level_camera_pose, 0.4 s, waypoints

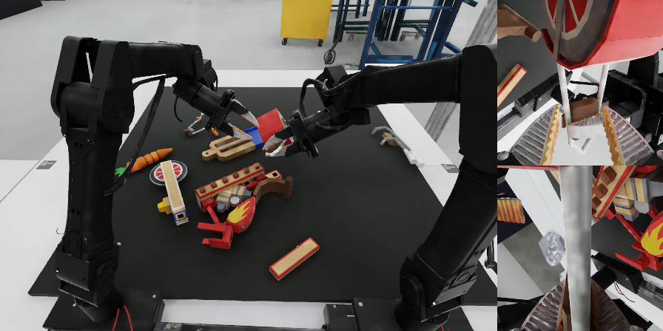R 47 366 476, -87 48 -5, 45 77 -44, 13. L -4 353 542, 84 45 -30, 53 -80 28, 30. Camera 566, -1 66 76, 100 1 0
R512591369413548495545577456013 L499588385584545470553420528030

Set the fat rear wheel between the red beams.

R512591369412548495545578456000 L495590385582546467556424533030
